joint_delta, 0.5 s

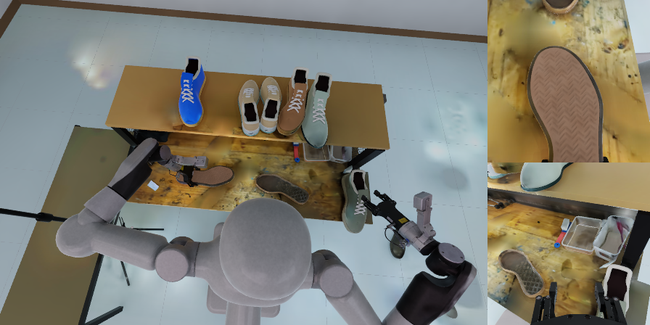R joints -66 40 100 -123 62 53 64, 254 -411 260, 76 44 -48, 43 -89 -13, 51. L joints 66 100 -59 -107 -31 20 -72, 330 278 48, -4 -42 -91, -100 1 4, 69. Camera 50 46 1067, 34 2 -94, 9 -100 2

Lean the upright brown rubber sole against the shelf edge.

R527471341496629412489499 L518520472458282589551459
